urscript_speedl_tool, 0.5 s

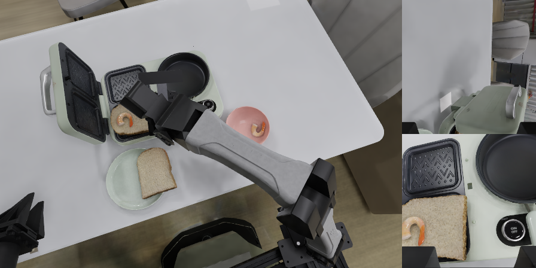R -107 615 230, -23 81 53, 97 16 18, 25. L -361 547 30, -29 47 83, -12 -88 45, 33. Camera 744, -1 95 32, 100 1 0

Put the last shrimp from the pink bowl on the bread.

speedl(in_tool([-0.006, 0.257, -0.011, -0.74, -0.28, 0.34]), a=5) # right
rq_move(166) # right
speedl(in_tool([0.000, 0.000, 0.000, 0.00, 0.00, 0.00]), a=5) # left
rq_move(145) # left
